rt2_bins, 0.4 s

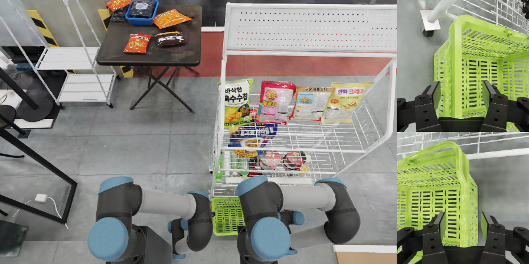R 254 -489 250, 30 37 -88, 2 -93 -38, 42. L 245 -102 234, 34 -50 -79, 2 -84 54, 49. Camera -81 -33 1853, 52 1 -85, 0 -100 -1

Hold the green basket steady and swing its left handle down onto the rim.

0 128 127 133 128 128 128 127 128 129 132 128 128 128 107
